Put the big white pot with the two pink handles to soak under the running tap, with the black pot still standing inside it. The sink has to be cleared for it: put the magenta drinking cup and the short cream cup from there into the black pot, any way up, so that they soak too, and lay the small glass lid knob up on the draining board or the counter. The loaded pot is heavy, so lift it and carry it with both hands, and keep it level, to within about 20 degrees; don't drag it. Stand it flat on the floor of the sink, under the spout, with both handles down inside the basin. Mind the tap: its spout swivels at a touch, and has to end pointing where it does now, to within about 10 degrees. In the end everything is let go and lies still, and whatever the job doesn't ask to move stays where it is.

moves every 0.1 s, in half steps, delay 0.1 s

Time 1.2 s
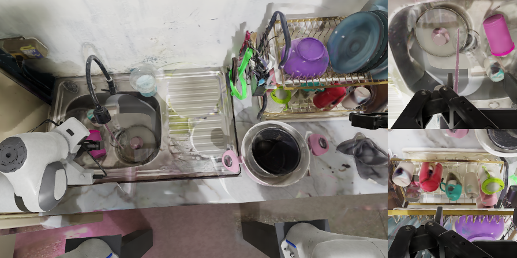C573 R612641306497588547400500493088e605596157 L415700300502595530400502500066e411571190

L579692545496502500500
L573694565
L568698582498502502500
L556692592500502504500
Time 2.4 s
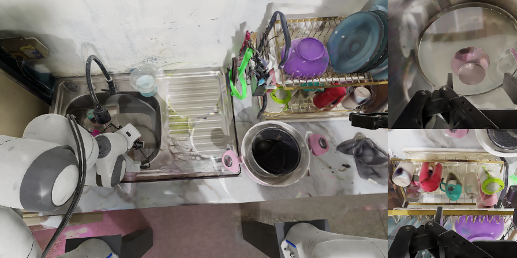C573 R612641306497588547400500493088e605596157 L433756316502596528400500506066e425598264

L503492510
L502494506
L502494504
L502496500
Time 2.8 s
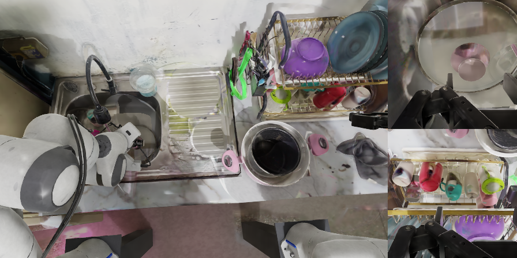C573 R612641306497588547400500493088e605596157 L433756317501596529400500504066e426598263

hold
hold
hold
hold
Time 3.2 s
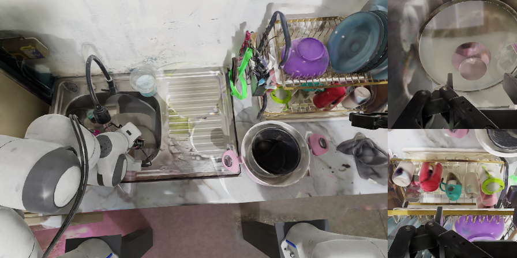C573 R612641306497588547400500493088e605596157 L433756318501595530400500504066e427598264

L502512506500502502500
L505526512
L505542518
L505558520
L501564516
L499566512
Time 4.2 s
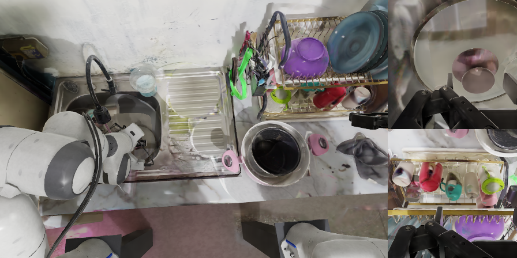C573 R612641306497588547400500493088e605596157 L434764320500596529400499504066e429606269

L500512504
L500512502
L500512502
L500510502
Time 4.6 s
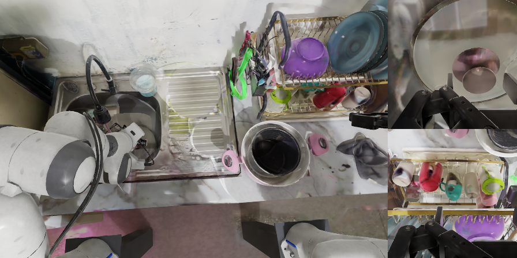C573 R612641306497588547400500493088e605596157 L434765320500595530400499504066e429607269

L500506502
hold
hold
hold
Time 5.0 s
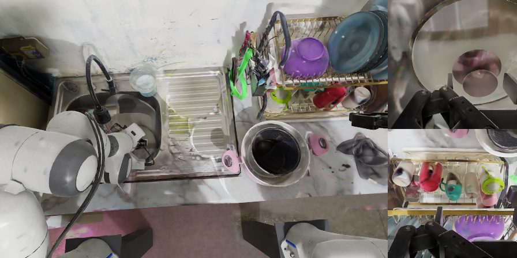C573 R612641306497588547400500493088e605596157 L434766321500595530400499504066e429608270

hold
hold
L498498498500502498460
L498498496500502498460
L500498496500502498460
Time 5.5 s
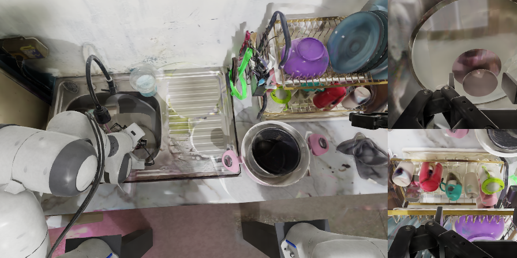C573 R612641306497588547400500493088e605596157 L434766321500595530400499504058e429608270

L502498494500500500460
L504498494500500500460
L503498492498502500460
L505482488498502500460
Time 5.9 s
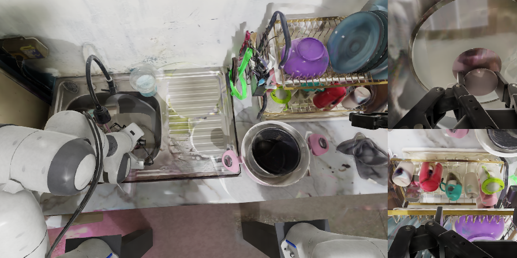C573 R612641306497588547400500493088e605596157 L433766321501595530400499504041e428608270

L505466482498502500460
L504424474500500500490
L504382472
L512334471510498497490
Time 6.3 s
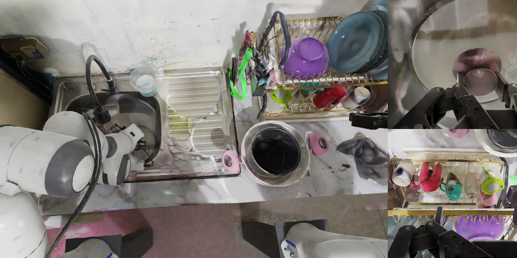C573 R612641306497588547400500493088e605596157 L434764319501595530400500505041e428605268

L520302467514498495490
L540300469519498491490
L556310470523500488490
L584344490519504489490
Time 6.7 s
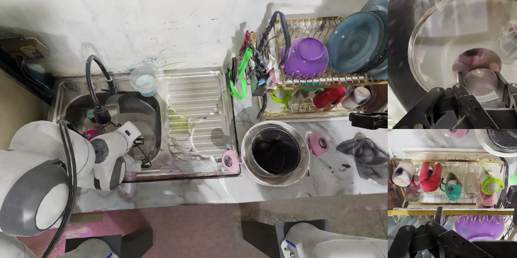C573 R612641306497588547400500493088e605596157 L438741318504592538400502507041e426589254

L605374509515510489490
L631408539505518490490
L649430562497524492490
L650446588492532499490
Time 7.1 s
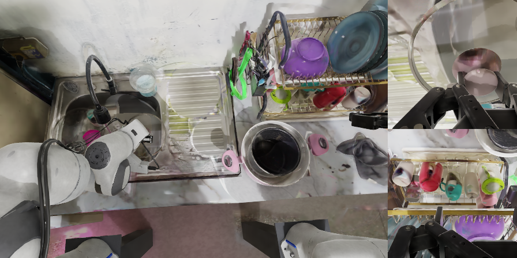C573 R612641306497588547400500493088e605596157 L453725320512589544401506515041e426580241

L651454604490538503490
L644460616489546511490
L637470625487548515490
L629486630487550519490
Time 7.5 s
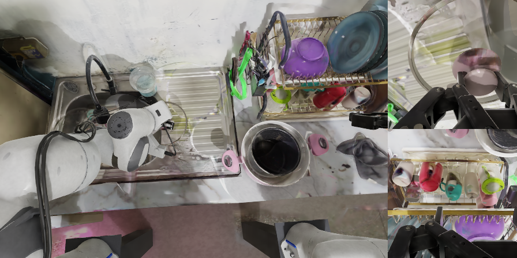C573 R612641306497588547400500493088e605596157 L477717333519592534407505537041e430582242

L623500632489550519490
L600528615493540517490
L583550597495532514490
L557572568497522510490
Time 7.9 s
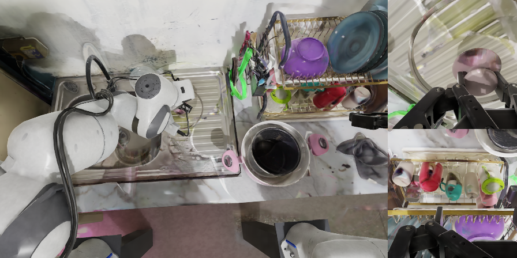C573 R612641306497588547400500493088e605596157 L490717347518595526416501554041e434588250

L539584547497514508490
L522570531498508506490
L516552523500504504490
L509532519
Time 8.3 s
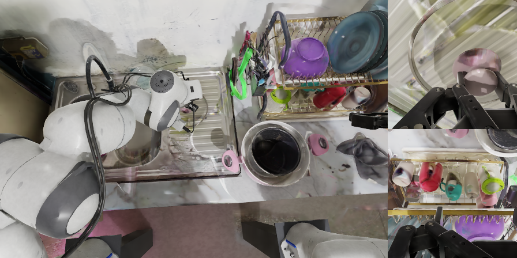C573 R612641306497588547400500493088e605596157 L495730351516596522420500560041e438597259

L507522516
L505508516
L505500516
L505494516
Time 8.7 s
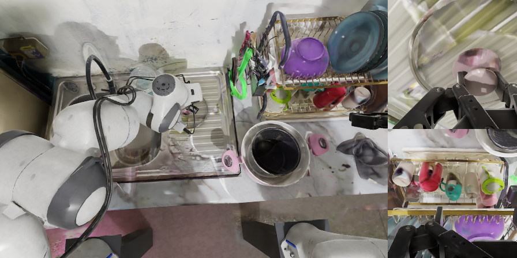C573 R612641306497588547400500493088e605596157 L495735352517596522420500560041e439601261

L505494514
L505494514
L505494512
L505496508
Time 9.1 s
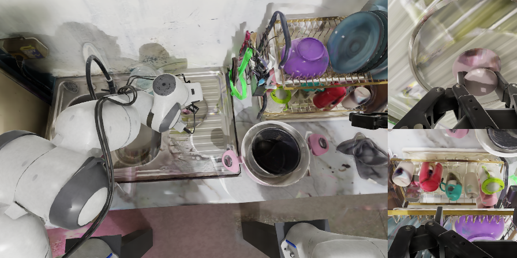C573 R612641306497588547400500493088e605596157 L495734353516596523420499560041e440601261

L502498504
hold
hold
hold
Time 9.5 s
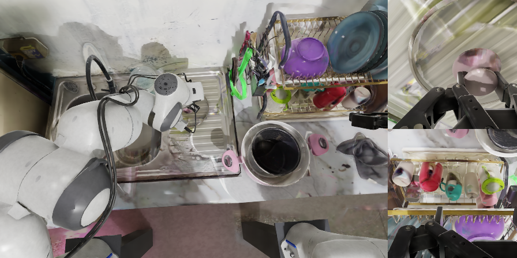C573 R612641306497588547400500493088e605596157 L496734354516596524420498561041e441601261

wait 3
L500498498498500500540
L500498498498500500540
L500498498498500500540
L498500496498500500539
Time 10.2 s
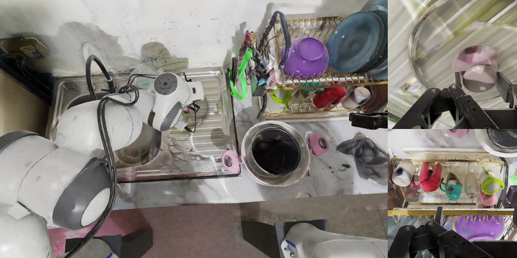C573 R612641306497588547400500493088e605596157 L496733354516596524420498561057e441601261

L493486488498500500530
L491468483498500500522
L482446475498498500513
L476430468498498498505
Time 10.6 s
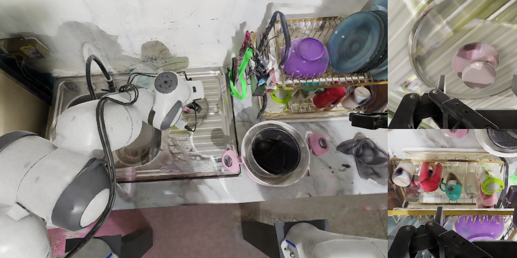C573 R612641306497588547400500493088e605596157 L496732354516596524420498561085e440600260

L454436445498490496500
L433448426498482494500
L407478402497470492500
L392498387499462488500
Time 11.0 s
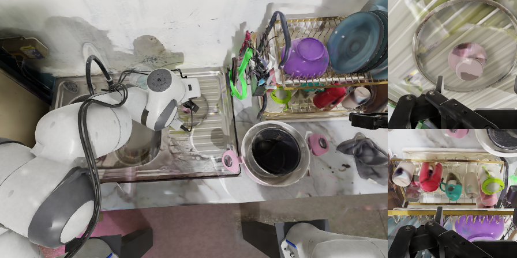C573 R612641306497588547400500493088e605596157 L491724350515596525419498558088e437593255

L375516376501456488500
L363522369501452488500
L353522372503452488500
L349518374505452488500
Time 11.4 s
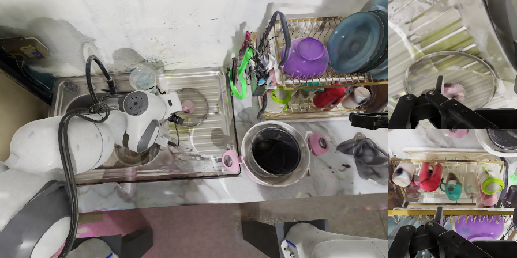C573 R612641306497588547400500493088e605596157 L472728334514595528408502540088e430586249

L344512384507452489500
L340506391507452491500
L335498403510454495500
L332490413510456497500
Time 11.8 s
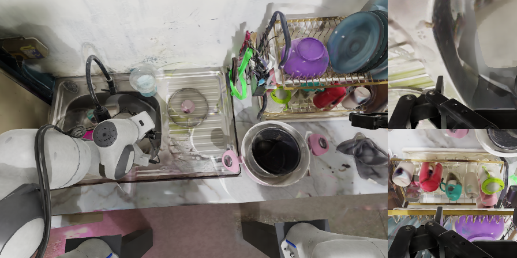C573 R612641306497588547400500493088e605596157 L451732321511594532403504523088e423582246

L327480430510460499500
L326472446510462501500
L324464472510466503500
L323460490510470505500
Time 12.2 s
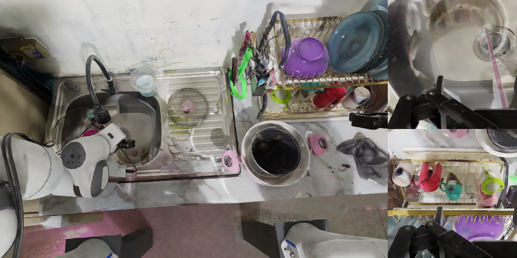C573 R612641306497588547400500493088e605596157 L420732311502593537400502502088e414580244

L331462520509474507500
L336466541507476508500
L363484571500482506500
L384500598494488504500
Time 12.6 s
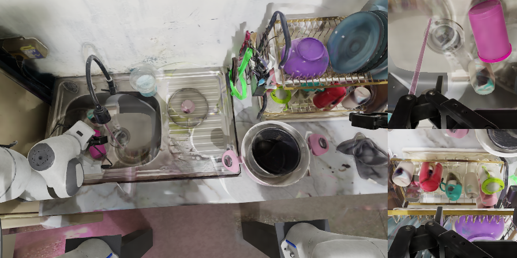C573 R612641306497588547400500493088e605596157 L397729315494592539401498490088e407579242

L418528626490492501500
L444558642486494497500
L472588642483496493500
L489610637483496491500
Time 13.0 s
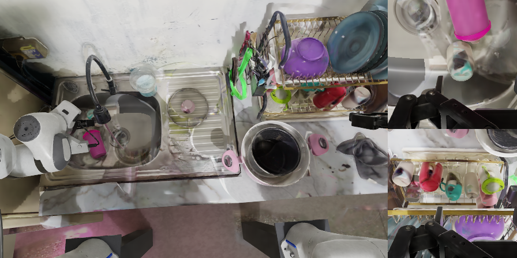C573 R612641306497588547400500493088e605596157 L384729331492594534401497486088e402582246

L501606604487498493500
L505596572494496494500
L505566542498496494500
L503540522500494496500
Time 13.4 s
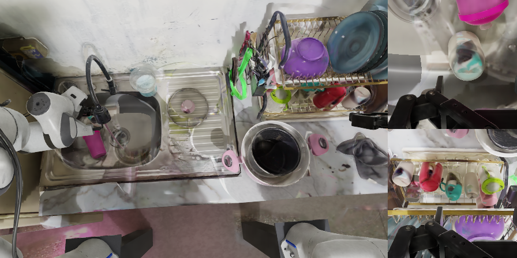C573 R612641306497588547400500493088e605596157 L384743345494596527401498487088e400594260

L503518514502494496500
L503506508502494496500
L504504506502494496500
L504504502502494496500
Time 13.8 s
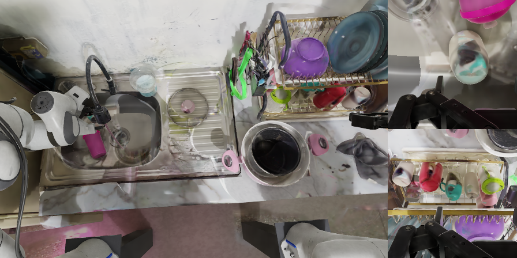C573 R612641306497588547400500493088e605596157 L384745347494596527401498487088e399596263

L504504502
L502504500
L500504502
hold
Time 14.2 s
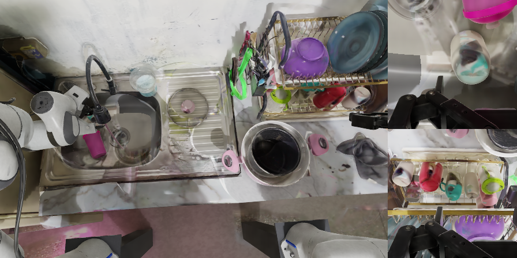C573 R612641306497588547400500493088e605596157 L384745346495596527401500484088e398597263

hold
hold
hold
hold
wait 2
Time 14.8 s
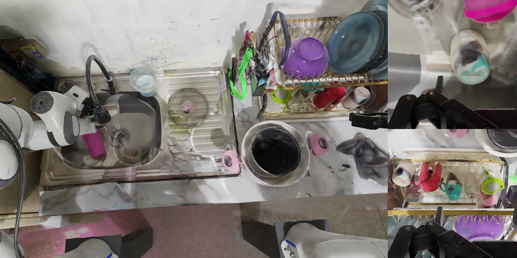C573 R612641306497588547400500493088e605596157 L384746347495596527401500484088e398597263

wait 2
L500514506
L501528514
L499542518
L499552520
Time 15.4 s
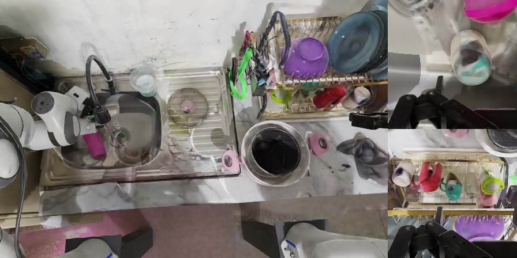C573 R612641306497588547400500493087e605596157 L384748348495596527401500484088e398599265

L499556522
L499556522
L499552518
L499548516
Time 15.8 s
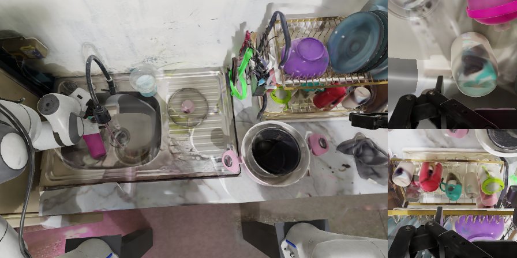C573 R612641306497588547400500493087e605596157 L384755349496596527401500484088e397604268

L499532512
L501518510
L501506508
L500500506
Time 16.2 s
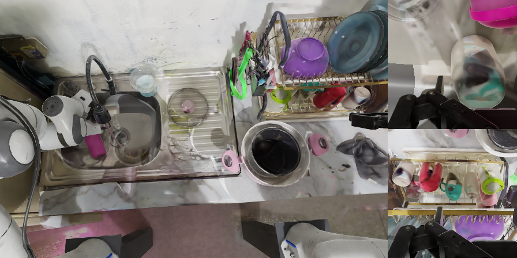C573 R612641306497588547400500493087e605596157 L384760350496596527401500484088e396609271

L500498504
hold
hold
hold
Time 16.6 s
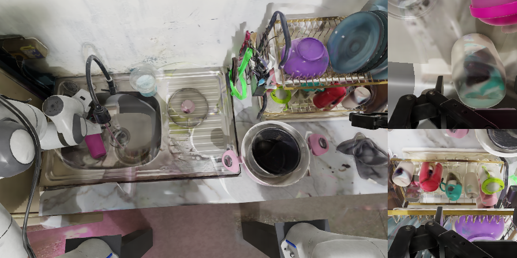C573 R612641306497588547400500493087e605596157 L384760351496596528401500484088e396609271

hold
L496500498
L496500496498500502460
L498500496498500502460
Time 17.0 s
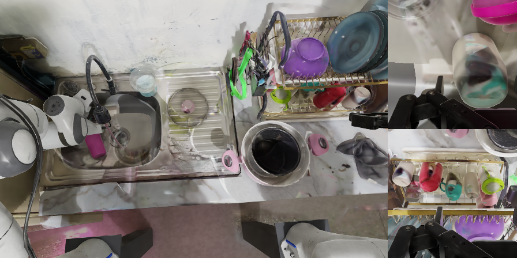C573 R612641306497588547400500493087e605596157 L384760351495596528401500484086e397609271

L500500496498500500460
L502498498500500500460
L502498496500500500460
L500498496500500500460
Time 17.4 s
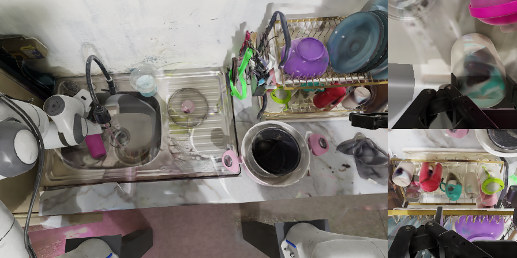C573 R612641306497588547400500493087e605596157 L384760351495596527401499485056e397609272

L501472492500500500460
L503444486500500500460
L500398466498504502460
L496358446498508504490
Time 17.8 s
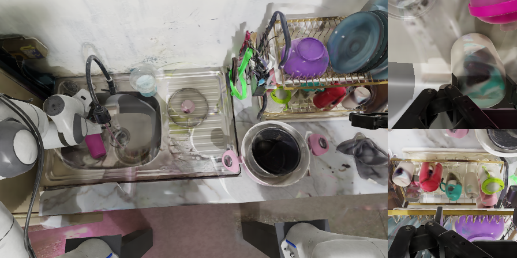C573 R612641306497588547400500493087e605596157 L384758351495596528401499485056e398607270

L490332412497516508490
L484322381495524514490
L488326354493530517490
L495332340493534519490
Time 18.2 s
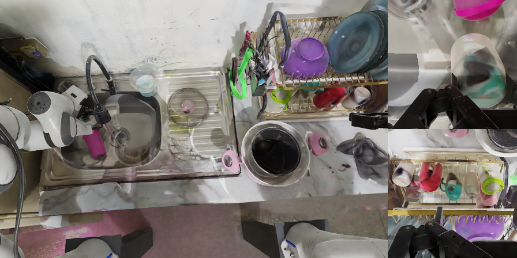C573 R612641306497588547400500493087e605595157 L382739344492596528401495490056e400592258

R504506504500494500500 L523338336493536517490
R509512509500488500500 L547342338495536514490
R517526511500476500500 L582352348495536510490
R523536512500466500500 L605360357493534509490
